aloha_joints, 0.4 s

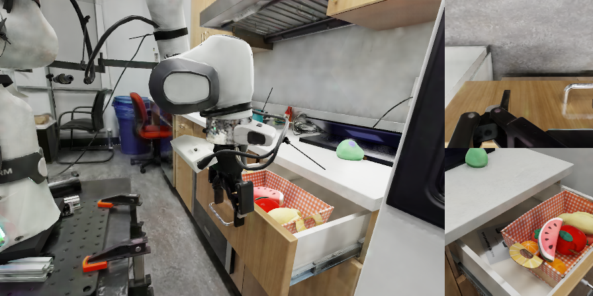R joints -26 11 11 -157 -2 172 -18, 395 -92 -55, 7 1 -100, -9 100 0, 88. Camera 214 -469 213, 37 89 -28, 93 -37 6
[-0.450, 0.197, 0.190, -2.740, -0.036, 3.009, -0.312, 1.00]

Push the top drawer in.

[-0.361, 0.329, 0.144, -2.566, -0.066, 3.023, -0.236, 1.00]
